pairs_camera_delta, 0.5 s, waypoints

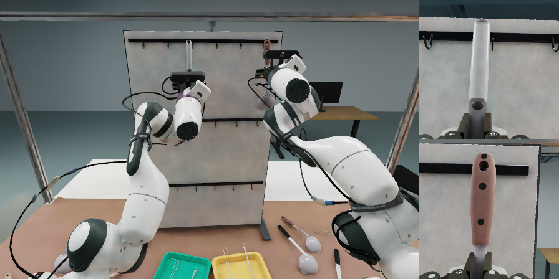R 244 -296 987, -3 -45 89, 100 -2 2, 13. L -84 -265 974, -5 -69 72, 100 -2 4, 19. Camera 1057, 0 -92 -38

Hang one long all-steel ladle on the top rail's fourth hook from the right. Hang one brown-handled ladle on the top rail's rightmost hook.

R: position x=+0 y=+1 z=+11 rotation rx=-0.2 ry=-1.4 rz=-0.1 grip=-13 | L: position x=+0 y=+0 z=+0 grip=-18
